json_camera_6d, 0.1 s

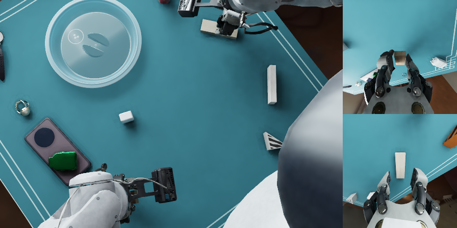R 119 -220 1009, -21 11 97, 21 -97 15, 56. L -95 187 945, 14 14 98, 17 97 -16, 29. Camera 1015, 0 -16 -99
{"right": {"position": [0.119, -0.220, 1.009], "rotation": [-0.956, -0.235, -0.178, 0.209, -0.966, 0.153], "gripper": 0.056}, "left": {"position": [-0.095, 0.187, 0.945], "rotation": [0.976, -0.188, -0.111, 0.169, 0.973, -0.158], "gripper": 0.029}}

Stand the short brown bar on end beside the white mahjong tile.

{"right": {"position": [0.119, -0.220, 1.008], "rotation": [-0.955, -0.235, -0.179, 0.209, -0.966, 0.152], "gripper": 0.057}, "left": {"position": [-0.098, 0.162, 0.943], "rotation": [0.860, -0.450, -0.240, 0.428, 0.893, -0.142], "gripper": 0.000}}
